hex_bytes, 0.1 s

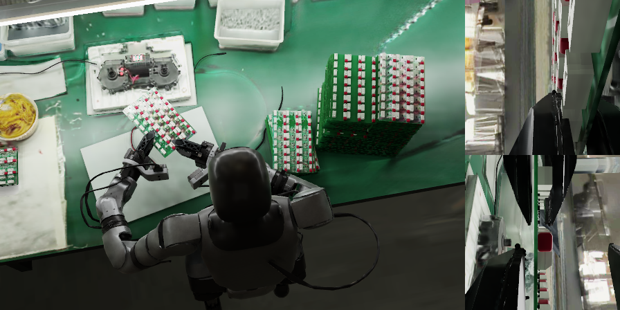R -142 1380 523, -93 1 36, 0 -100 1, 33. L -208 1392 556, 43 3 90, 0 100 -3, 8. Camera 1504, 0 94 34, 100 0 0

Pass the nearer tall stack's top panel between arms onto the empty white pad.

7E482A7517ED7FA81E945800800800800800800FFF
